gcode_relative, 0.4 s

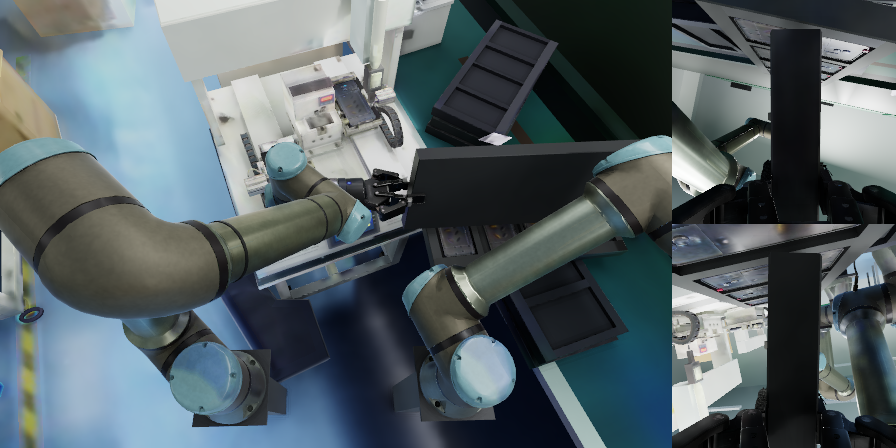R 383 -595 229, -6 100 1, -97 -5 22, 35. L 364 -168 237, 5 -100 -1, 98 5 -22, 35. Camera -80 18 958, 46 -1 -89, -2 -100 0

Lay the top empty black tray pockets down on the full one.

T1 G91 G1 X0.5 Y-0.2 Z0.1 A-2.7 B40.4 C-1.0 S0.5
T2 G91 G1 X-0.5 Y0.2 Z-0.6 A-2.0 B40.6 C-0.5 S0.4
